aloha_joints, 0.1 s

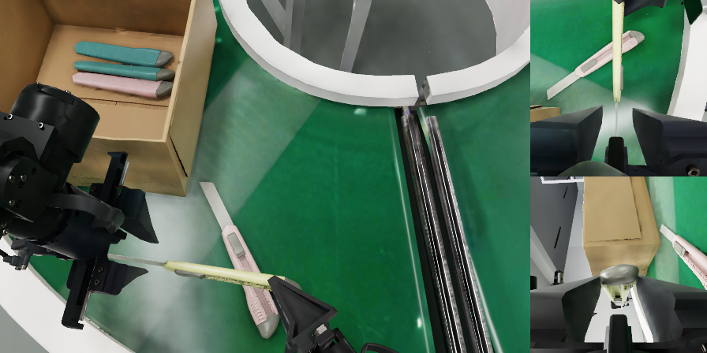R joints 28 112 25 83 -16 -89, 360 -17 112, 73 68 -7, -9 -1 -100, 34. L joints -9 113 105 -79 21 -98, 369 131 164, 0 -35 -94, -100 2 -1, 29. Camera 266 -15 698, 37 5 -93, 13 -99 0
[-0.154, 1.964, 1.825, -1.384, 0.364, -1.710, 0.35, 0.491, 1.952, 0.442, 1.442, -0.279, -1.561, 0.41]

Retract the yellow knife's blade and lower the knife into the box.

[-0.154, 1.964, 1.825, -1.384, 0.364, -1.710, 0.35, 0.491, 1.945, 0.442, 1.441, -0.287, -1.559, 0.26]
